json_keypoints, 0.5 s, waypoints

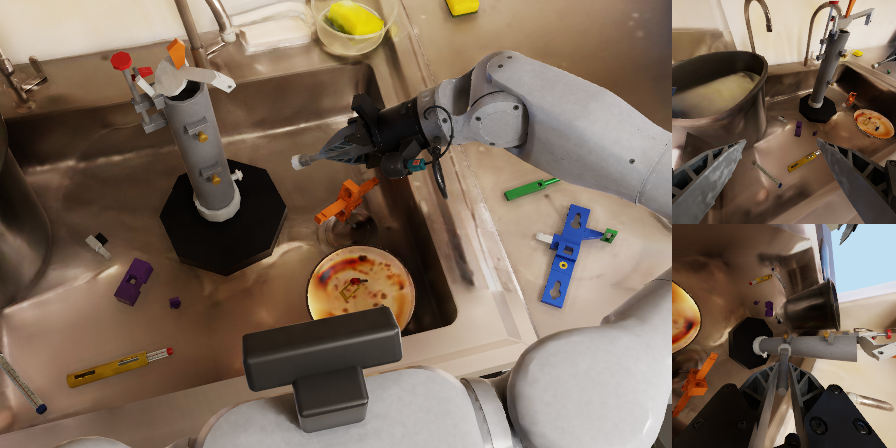R 428 -77 297, 21 83 -52, 32 45 83, 10. L 244 414 332, 74 -27 -61, -34 -94 1, 83. Camera -71 19 1115, 43 -9 -90, -21 -98 0
{"right": {"points": [402.7, -176.0, 359.8, 422.9, -83.6, 284.4, 432.5, -70.2, 309.4]}, "left": {"points": [155.2, 446.9, 405.8, 226.7, 365.7, 332.7, 261.7, 462.1, 331.9]}}

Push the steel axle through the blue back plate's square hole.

{"right": {"points": [326.6, -140.7, 369.4, 322.2, -24.4, 338.4, 325.2, -20.8, 357.9]}}
